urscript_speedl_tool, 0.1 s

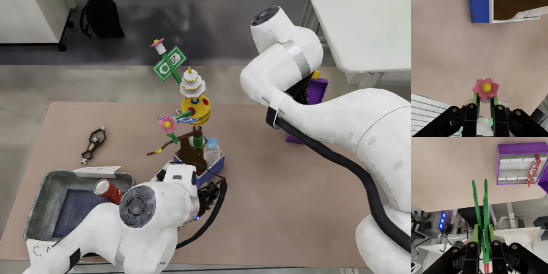R 303 712 514, 50 86 -14, 18 6 98, 14. L 12 785 258, 36 88 31, 67 -48 56, 19. Camera 952, 0 86 51, 100 0 0

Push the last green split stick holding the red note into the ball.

speedl(in_tool([-0.081, 0.133, 0.013, 0.01, -0.69, 0.02]), a=5) # right
rq_move(215) # right
speedl(in_tool([0.000, 0.000, 0.000, 0.00, 0.00, 0.00]), a=5) # left
rq_move(254) # left
